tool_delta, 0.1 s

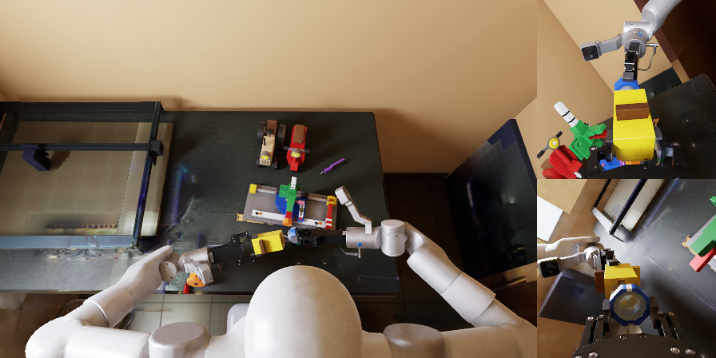R 87 996 281, -96 28 10, 28 76 59, 44. L -43 1024 259, 97 -8 22, 23 51 -83, 46. Camera 1191, 0 91 42, 100 0 0

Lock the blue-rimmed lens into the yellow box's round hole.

R497497507504504502456 L500500500500500500455
